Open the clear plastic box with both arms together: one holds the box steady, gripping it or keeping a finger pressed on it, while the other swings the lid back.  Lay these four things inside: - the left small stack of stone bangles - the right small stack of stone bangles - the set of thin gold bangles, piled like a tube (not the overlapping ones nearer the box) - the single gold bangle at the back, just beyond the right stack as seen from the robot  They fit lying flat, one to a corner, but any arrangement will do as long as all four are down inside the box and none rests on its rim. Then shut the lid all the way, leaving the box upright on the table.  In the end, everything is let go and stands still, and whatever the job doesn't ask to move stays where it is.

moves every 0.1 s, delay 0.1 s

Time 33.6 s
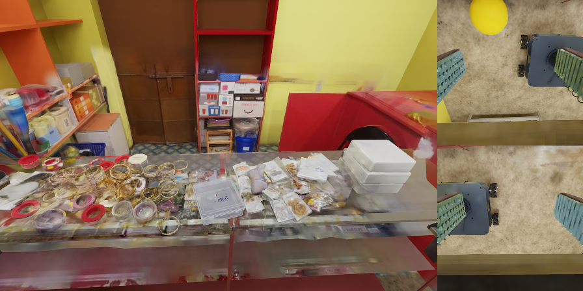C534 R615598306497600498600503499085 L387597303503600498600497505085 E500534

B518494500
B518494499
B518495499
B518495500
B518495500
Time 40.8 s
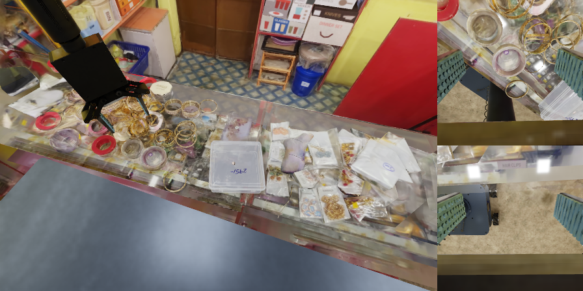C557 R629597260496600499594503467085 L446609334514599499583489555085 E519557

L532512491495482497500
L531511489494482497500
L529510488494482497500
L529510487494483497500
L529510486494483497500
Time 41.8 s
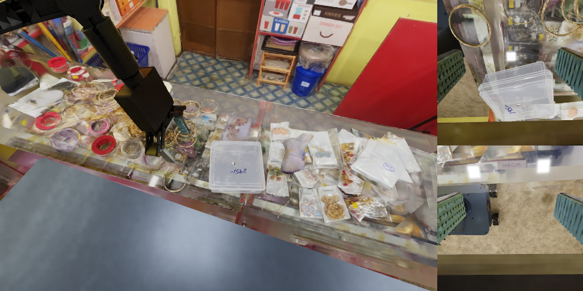C557 R629597260496600499594503467085 L477619321528596490528502596085 E519557

L519505486494489498500
L517504487494490499500
L514503488494491499500
L512503490495492499500
L509502492497494500500
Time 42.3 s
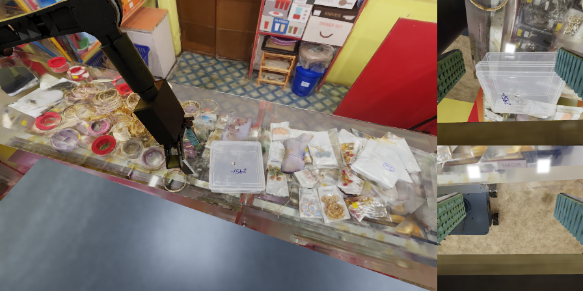C557 R629597260496600499594503467085 L487622315533593485508513599085 E519557

L506501494498497500500
L504501496498498500500
L502501499
hold
hold
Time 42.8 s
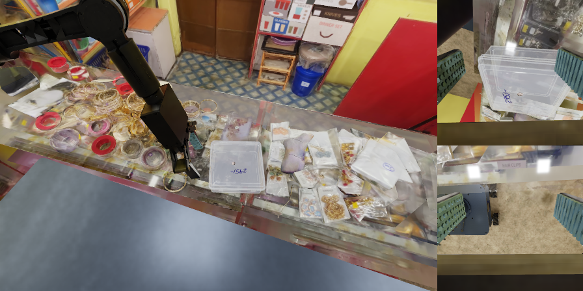C557 R629597260496600499594503467085 L489623312534593484503516599085 E519557

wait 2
R500500501
R499499506500497499500
R499498512500493499500
R498498518499491498500
R495498524499489497500
R491499529499486497500
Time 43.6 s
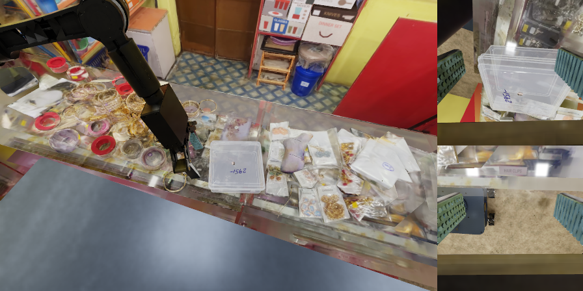C557 R628596266499600499597501477085 L489623312534593484503516599085 E519557

R488500533499484497500
R483501537498481497500
R477503540498479497500
R470506542498479497500
R463509543498478497500
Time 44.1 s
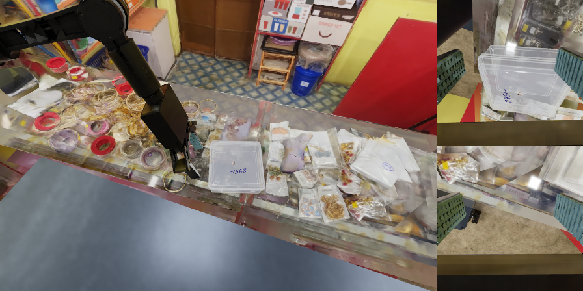C557 R619597286505600497599496511085 L489623312534593484503516599085 E519557

R456511542498476498500
R451514538498476499500
R445517535498476499500
R441519531498476499500
R437521525498476499500
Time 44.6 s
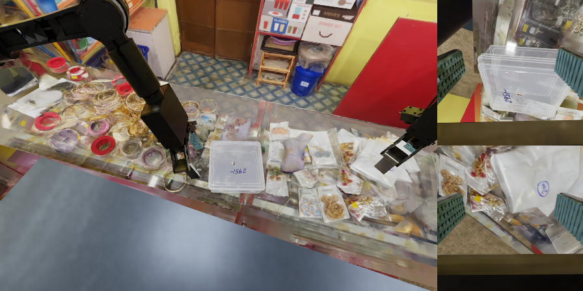C557 R594604306509600496584494553085 L489623312534593484503516599085 E519557

R435522519498477500500
R434522514498478500500
R437521509498480500500
R440520503498481501500
R447518499498483501500
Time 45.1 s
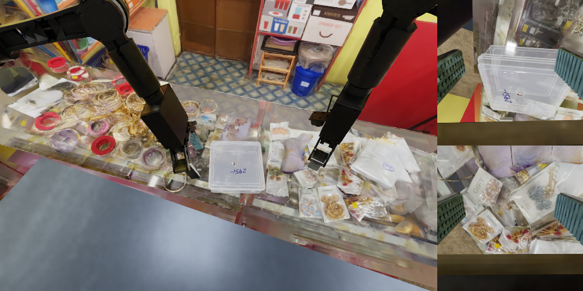C557 R561615314510599497556497583085 L489623312534593484503516599085 E519557

R454515497499486501500
R462512496499489501500
R472509497499492501500
R483505498500496501500
R494502499
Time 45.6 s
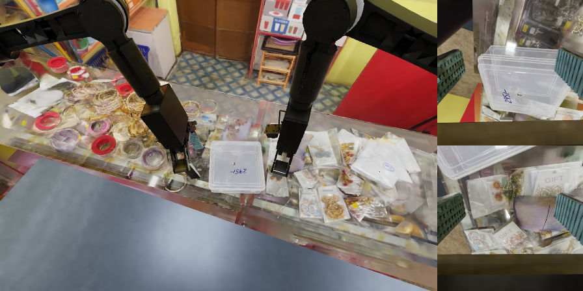C557 R541622313509600497537500593085 L489623312534593484503516599085 E519557

hold
hold
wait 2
R500501500499500500464 L503504500
R499503500499499499464 L507509501
R499504500500499499472 L508511501
